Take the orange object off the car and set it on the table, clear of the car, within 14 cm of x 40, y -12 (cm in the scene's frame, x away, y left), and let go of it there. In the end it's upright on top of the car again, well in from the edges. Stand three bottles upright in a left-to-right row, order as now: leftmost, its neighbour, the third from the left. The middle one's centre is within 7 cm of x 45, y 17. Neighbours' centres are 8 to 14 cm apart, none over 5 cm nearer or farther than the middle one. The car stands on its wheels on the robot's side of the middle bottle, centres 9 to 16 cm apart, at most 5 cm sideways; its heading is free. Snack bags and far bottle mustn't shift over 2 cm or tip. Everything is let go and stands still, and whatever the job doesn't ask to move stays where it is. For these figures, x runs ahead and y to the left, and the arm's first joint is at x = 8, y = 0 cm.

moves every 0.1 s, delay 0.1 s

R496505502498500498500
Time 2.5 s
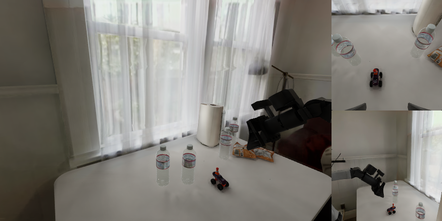C516 R588580396459567562584501554073

R491510505496500497500
R479525512489500493488
R469541517483501488488
R461554521478501485485
R459558523477502483494
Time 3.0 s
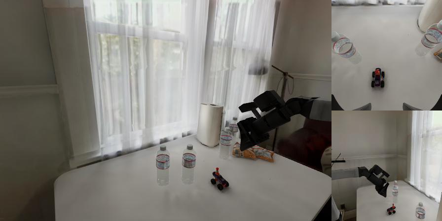C516 R581586401464577553583501555056

R460552524479503484484
R460548523482503486500
R470536517487502490491
R479526512491502493500
R490515505495502495500
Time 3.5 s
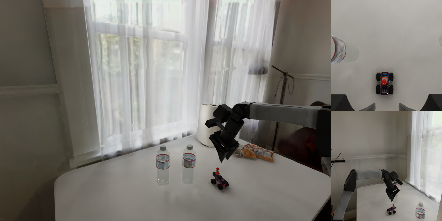C516 R566605410481594529584500554038

R494508503498502498500
R498508499498501498500
R500509497498501497500
R501510497497501497500
R500510497497500497500
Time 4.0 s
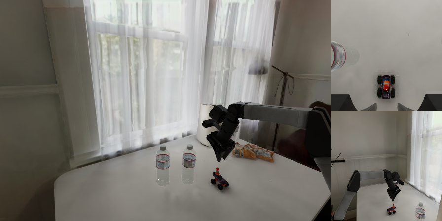C516 R564606411482594528584501554036

R500509499498500498500
R500507499
R501503499
R501502499
R501502499
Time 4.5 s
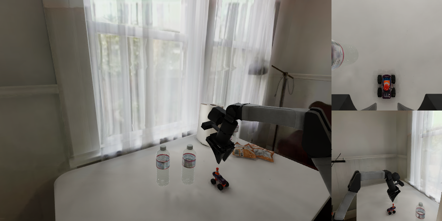C516 R564608411484595526585500553036

R501502499
R501502499
R501502499
R501502499
R501502499
R501502499
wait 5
R498506502
R497513504
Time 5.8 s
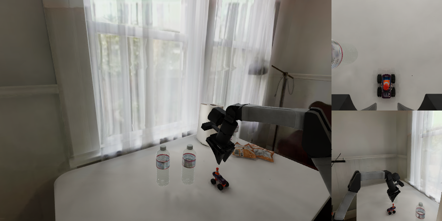C516 R564608411484595526585500553036

R495525506500500499506
R494537507499501498506
R496538505498501498506
R498533502497501497500
R500518501
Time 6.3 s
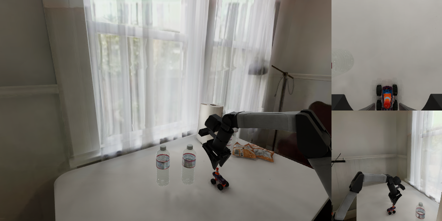C516 R562619414484595527585500553042

R499506501
hold
hold
hold
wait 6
R500501501500499500460
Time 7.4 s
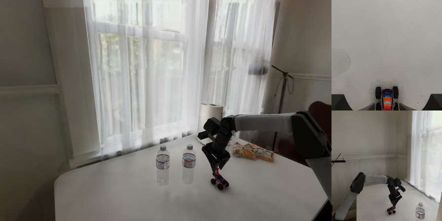C516 R562621414485595526585499552043

R500501501500499500460
R500500501500500500471
R500500500500500500491
R500500500500500500491
R500500501500500500491
R500492500
R500484501
R504471499
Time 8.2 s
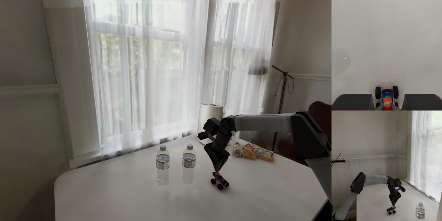C516 R562622413486596525585499553010

R505459501502500502491
R524467494503500503491
R540477488505499504491
R561486478504499504491
R572489476503499503491
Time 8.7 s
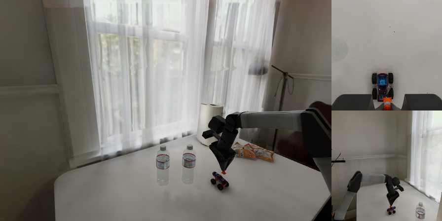C516 R570618408488596524585498552010

R561503480502499503491
R546517483502497503491
R524531489501496503491
R512537490500496502491
R504527495501497503491
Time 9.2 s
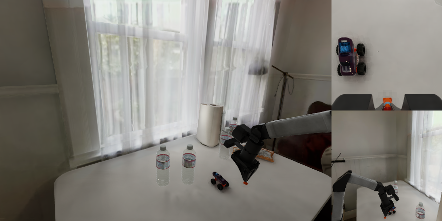C516 R591627402488596526586497551010

R502520496500498502491
R502510497
R502504498
R501500498
hold
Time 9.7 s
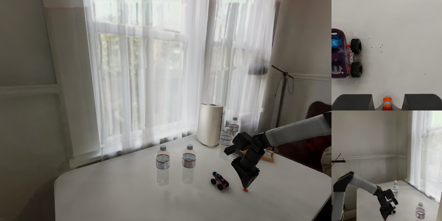C516 R591634401487595527585497552010

hold
hold
hold
hold
hold
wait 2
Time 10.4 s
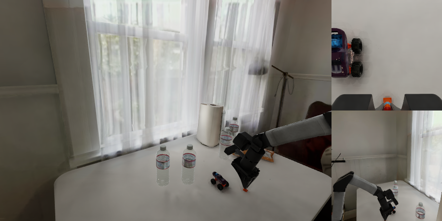C516 R591634401485595526585499553010

hold
hold
R501499499500500500531
R501499499500500500531
R500499500500500500527
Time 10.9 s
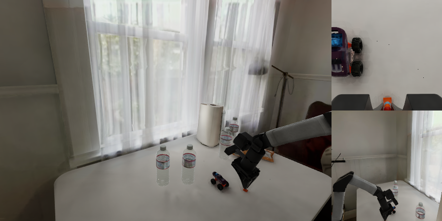C516 R591634400485595526585499553023

R499496504501500501506
R499496504
R499496504
R498496504
R498496504
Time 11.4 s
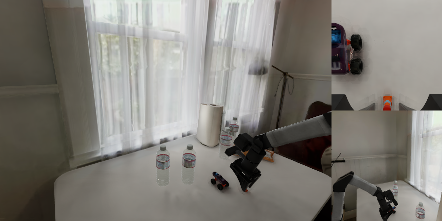C516 R592635400485596525585500553041

R498489504
R498483503
R494466505
R489452508503500502500
R468453514505500502507
R448462516505500503507
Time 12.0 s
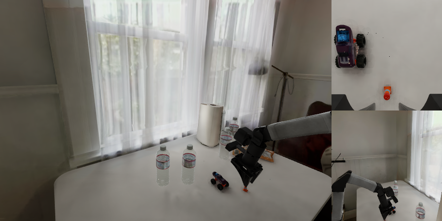C516 R592625399486597522585500553042

R438479513503501502512
R439497508500502499507
R457508505498504497507
R470508505499505497500
R484506504500505497500
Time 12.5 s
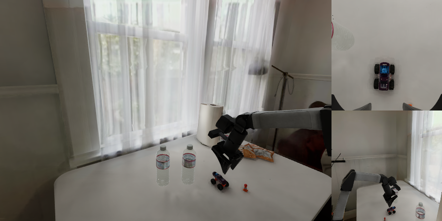C516 R570615404481595525582501557055

R492506504500504498500
R497508502500503497500
R497510501499502497500
R497510501499502497500
R497509501499502497500
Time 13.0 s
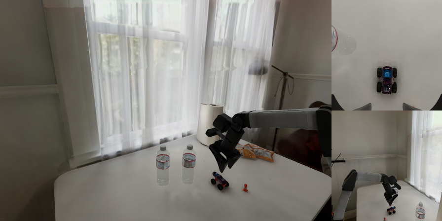C516 R568614405482595526584501555055

R497508500500502498500
R498504500
hold
hold
hold
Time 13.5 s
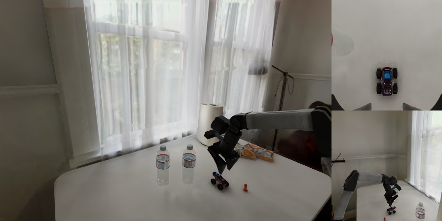C516 R567616405484595526585499553055

R498508503
R497514505
R496529506
R497540507497500498500
R501542503496500497500
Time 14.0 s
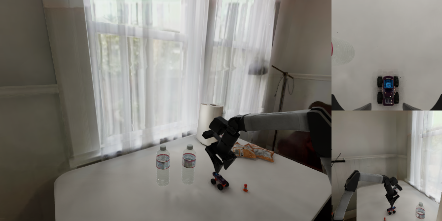C516 R564619409482594529585500553055

R504538499495499496500
R505524496496499497500
R505513496498499498500
R505507496
R506507495
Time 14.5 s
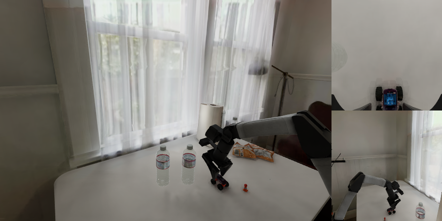C516 R563629411483595528585500553055

R507507495
R507507495
R505505496
R503502498
hold
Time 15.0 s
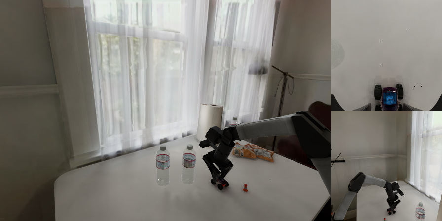C516 R564630409485595526585499553055

hold
hold
hold
hold
R499498500500500501460
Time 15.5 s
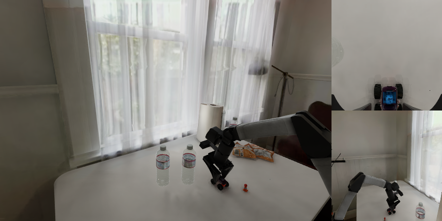C516 R564631409485596526584499554055

R499498500500500501460
R499498500500500501460
R500500500499500500475
R500500500499500500477
R500500500500500500477
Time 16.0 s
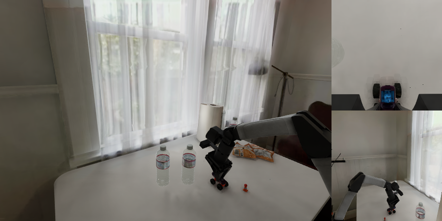C516 R564630409485595526584499554024

R500500500500500500477
R500493500
R500485500
R500472492
R496459488
R494460469504501504490
R492463453506501506490
R494473434506501506490
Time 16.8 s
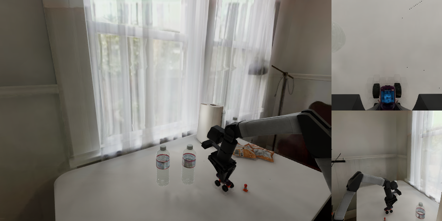C516 R567627403489597520584498554024

R499486427504502504490
R503494427503504502490
R505495429503506502490
R503494437503507503490
R501494444504507504490
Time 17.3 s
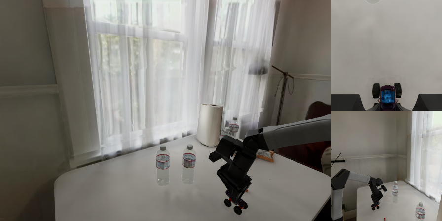C516 R567623369486597522581498559024

R500506465504508504490
R500519482503507503490
R500522496503507502490
R502520501502505501490
R501512502502504500490
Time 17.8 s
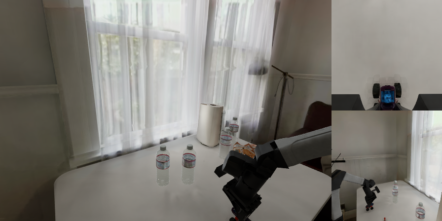C516 R567628356484596524583500556024

R501507501501503499490
R501504501502503499490
R500502501502503500490
R501502502
R500502501
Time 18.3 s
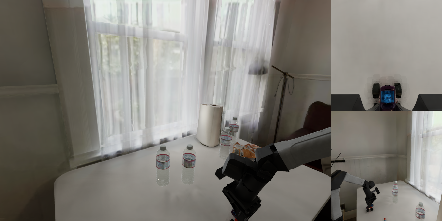C516 R567630356484596525584500555024

hold
hold
hold
hold
hold
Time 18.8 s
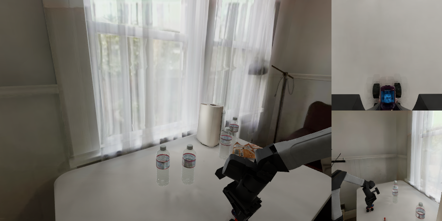C516 R567630357485595526585499553024

hold
R501501500500499499525
R501501500499499499525
R501501500499499500524
hold
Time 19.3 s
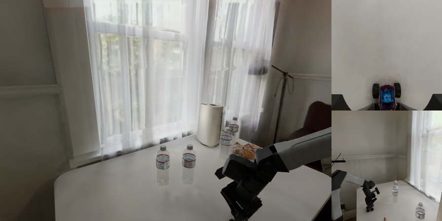C516 R567631357485595527585499553048

hold
hold
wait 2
R499489499
R499480499
R501465507
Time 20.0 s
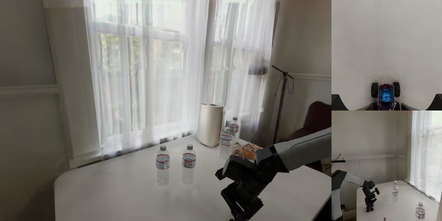C516 R568631357486595527585498553049

R497449517502500505500
R508456541503499507500
R521471560504498508500
R535486570503496504500
R540494570502493502500
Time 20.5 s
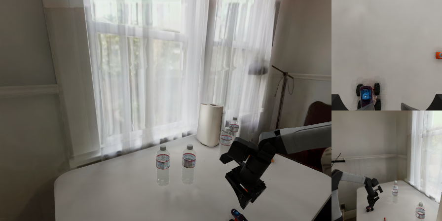C516 R576621369488596526587498550049

R540496565501490502500
R537498564501489502500
R525498551501490502500
R514495539502490502500
R503492523502492503500
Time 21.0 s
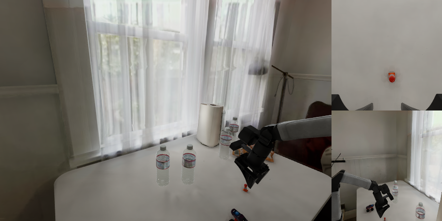C516 R594623392487596524585499552049

R497492515502494503500
R496492510502497502500
R496493509502498502500
R496492509502500502500
R497492508
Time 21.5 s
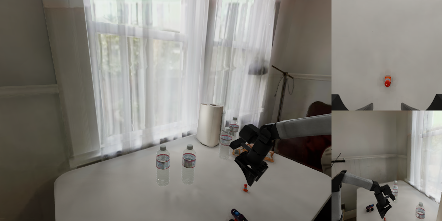C516 R595623395484596523582499558049

R498494507
R500497503
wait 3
R499506502
R497512503
R494525507
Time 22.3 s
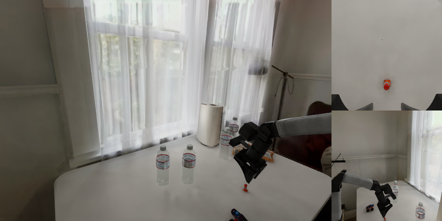C516 R594621398483595525582500557049

R493535508
R496537502
R500535495496501497500
R502523492497501498500
R502514492
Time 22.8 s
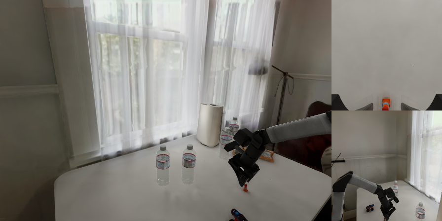C516 R590631403482595527582500557049

R503509491
R503508491
R503508491
R503508491
R503506492
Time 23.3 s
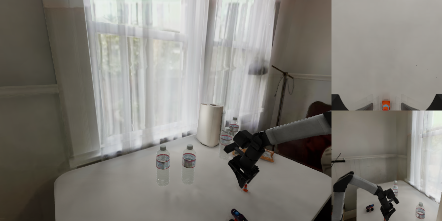C516 R591633402482595526582500557049

R501502496
hold
R500498501
hold
hold
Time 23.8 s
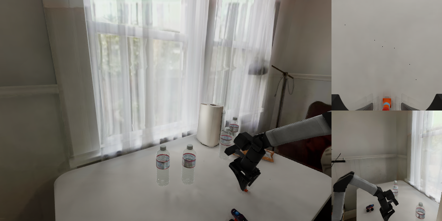C516 R591634401483595525583500556049

hold
hold
hold
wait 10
R500500500500500499460
R500500500500500499460
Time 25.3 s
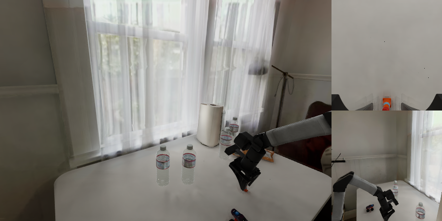C516 R591634401483595525583500556049

R500500500500500500466
R500500500500500500488
R500500501500500500491
R500500500500500500491
R500500500500500500491
R499491499
R498482497
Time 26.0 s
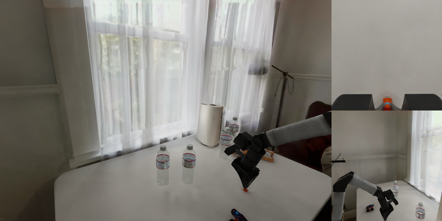C516 R591634401483595525583500556010

R491460488
R482439484503500502491
R466440471505501504491
R457453458506503504491
R454476442503505502491
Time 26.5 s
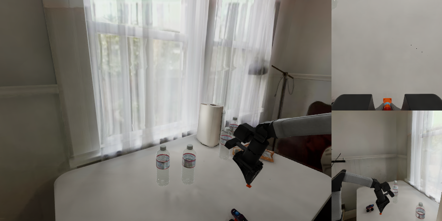C516 R586619390484596523581499559010

R456491436501508501491
R460498439501510501491
R466502441500511500491
R479512460500511500491
R488519479500510500491
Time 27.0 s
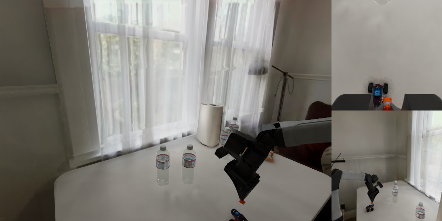C516 R567614363482595525580499560010

R498518495500508499491
R502513500499506497491
R502509501499504497491
R501509501499502498491
R501509501499502498491
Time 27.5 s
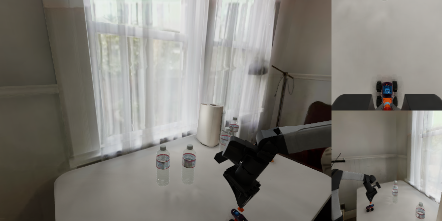C516 R565617360482595527584500555010

R501509500499501497491
R502508500499501497491
R501506500
R501502500
hold
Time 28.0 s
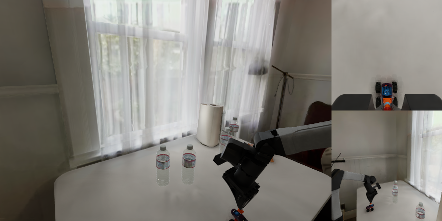C516 R565618360484595526584499554010

hold
R499506501
R498511502
R499510501
R500505500
hold
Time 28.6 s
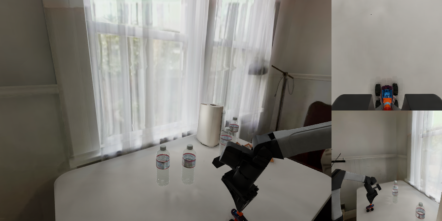C516 R565621360485595526584498554010

R498499501
R498499501
R498499501
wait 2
R500500500
R501501500
hold
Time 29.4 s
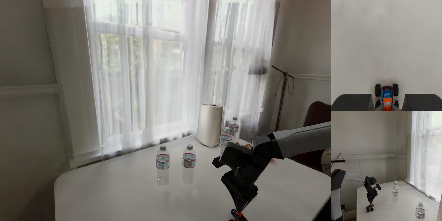C516 R565622360485595526584499554010

R502501499
R501501499500500500533
R501500499500500500533
R501500500500500500529
R501500500500500500507
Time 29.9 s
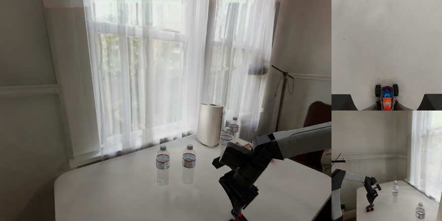C516 R565622360485595526584499554040

hold
hold
hold
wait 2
R500490500
R499482500
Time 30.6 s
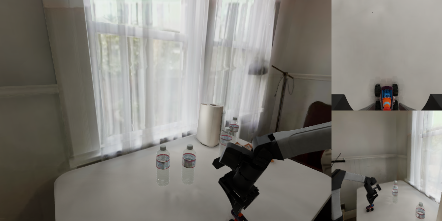C516 R565622360485595526584499554042

R499462506501500502500
R494441514504500505500
R497435538513502512500
R504438558521504516500
R516444570526506514500
